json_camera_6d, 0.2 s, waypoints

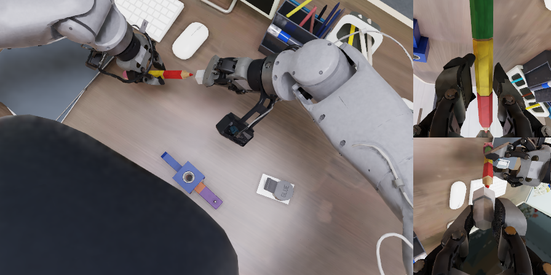R 10 -120 748, -70 -10 71, -65 -34 -68, 23. L -110 -144 855, 40 31 87, 35 -92 17, 20. Camera 967, 0 -18 -98
{"right": {"position": [0.010, -0.120, 0.748], "rotation": [-0.306, 0.936, -0.175, -0.648, -0.339, -0.682], "gripper": 0.023}, "left": {"position": [-0.110, -0.144, 0.855], "rotation": [-0.849, -0.236, 0.472, 0.350, -0.922, 0.168], "gripper": 0.020}}

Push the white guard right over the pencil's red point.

{"right": {"position": [0.000, -0.126, 0.753], "rotation": [-0.293, 0.941, -0.168, -0.635, -0.323, -0.701], "gripper": 0.000}, "left": {"position": [-0.110, -0.144, 0.856], "rotation": [-0.849, -0.236, 0.472, 0.350, -0.922, 0.168], "gripper": 0.000}}
